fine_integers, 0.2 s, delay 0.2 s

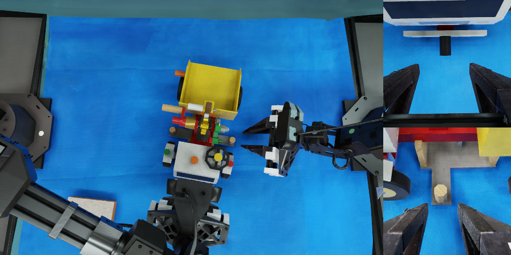R -22 -116 49, 13 79 -60, 98 -18 -1, 29. L -160 15 70, 50 -9 -86, -16 -99 0, 49. Camera -136 20 657, 23 -1 -97, 1 -100 1
-2231,-11636,4867,-18331,-15253,-9045,2864,-16031,1469,6990,29788,-2437,8041,4927

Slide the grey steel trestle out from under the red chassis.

-1989,-10236,3825,-18238,-15364,-9068,2604,-14794,1222,4903,29794,-2597,8063,2423
